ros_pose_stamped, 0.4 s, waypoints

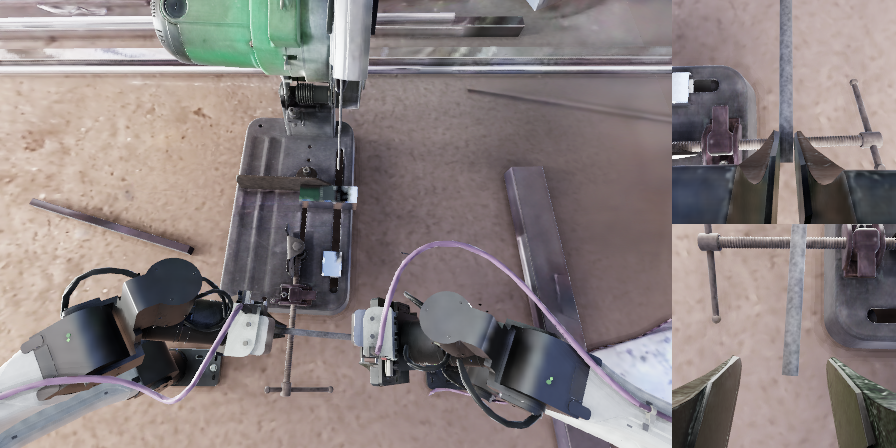R 53 -75 172, 0 83 -56, 100 -2 -4, 59. L 69 63 192, -7 -87 -49, -100 8 1, 10. Camera 56 -31 738, 33 1 -94, 1 -100 -1
right_pose: {position: {x: 0.0532, y: -0.0751, z: 0.1719}, orientation: {x: -0.637, y: -0.610, z: -0.326, w: 0.340}}
right_gripper: {position: 0.0592}
left_pose: {position: {x: 0.0693, y: 0.0627, z: 0.1923}, orientation: {x: 0.588, y: -0.633, z: 0.338, w: 0.373}}
left_gripper: {position: 0.0098}

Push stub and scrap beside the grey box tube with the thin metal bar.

right_pose: {position: {x: 0.0627, y: -0.0637, z: 0.1887}, orientation: {x: -0.633, y: -0.591, z: -0.363, w: 0.344}}
right_gripper: {position: 0.0598}
left_pose: {position: {x: 0.0723, y: 0.0616, z: 0.1911}, orientation: {x: 0.594, y: -0.631, z: 0.338, w: 0.368}}
left_gripper: {position: 0.0000}
